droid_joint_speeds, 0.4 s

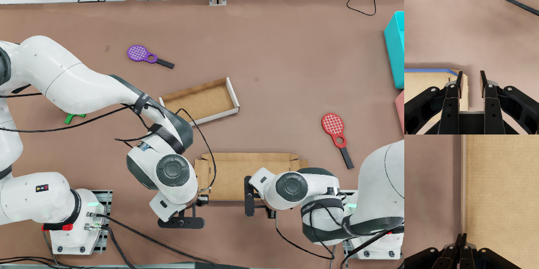R joints 73 4 11 -162 -5 165 0, 27 -164 38, 0 0 -100, 100 -1 0, 4. L joints 13 57 -95 -147 61 120 52, 4 107 138, -13 0 -99, 1 100 0, 28. Camera -65 22 1036, 33 4 -94, 1 -100 -4

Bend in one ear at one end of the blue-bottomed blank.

[0.00, 0.00, 0.00, 0.00, 0.00, 0.00, 0.00, 1.00, -0.22, -0.02, 0.26, 0.10, 0.14, 0.11, -0.05, 0.99]
